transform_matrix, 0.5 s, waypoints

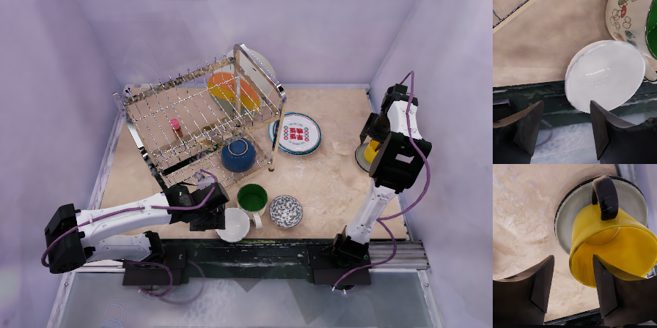R 401 -469 90, 19 -14 -97, -49 -87 3, 49. L 87 110 93, 25 -19 -95, -1 -98 19, 60. Camera -172 8 955, 49 0 -87, 0 -100 0
right matrix: 0.853 -0.486 0.192 0.401 -0.466 -0.874 -0.141 -0.469 0.236 0.030 -0.971 0.090; gripper: 0.049
left matrix: 0.967 -0.006 0.255 0.087 0.043 -0.982 -0.186 0.110 0.251 0.190 -0.949 0.093; gripper: 0.060

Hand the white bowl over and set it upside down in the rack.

right matrix: 0.846 -0.486 0.217 0.393 -0.463 -0.873 -0.152 -0.464 0.263 0.028 -0.964 0.136; gripper: 0.050
left matrix: 0.968 -0.006 0.252 0.097 0.041 -0.983 -0.178 0.101 0.249 0.182 -0.951 0.055
